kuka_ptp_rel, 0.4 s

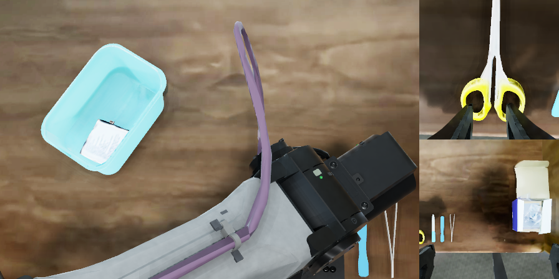R joints 15 75 92 -80 8 13, 275 -260 309, 46 -2 -89, -1 -100 2, 90. L joints -55 127 93 -59 1 -54, 230 -21 19, -4 4 -100, -2 -100 -4, 26. Camera 148 -2 700, 30 8 -95, 2 -100 -8

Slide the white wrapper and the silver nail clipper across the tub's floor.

L: PTP_REL {A1 1.23, A2 -2.32, A3 5.60, A4 -7.68, A5 0.28, A6 5.49}
L: GRIP(25.3)
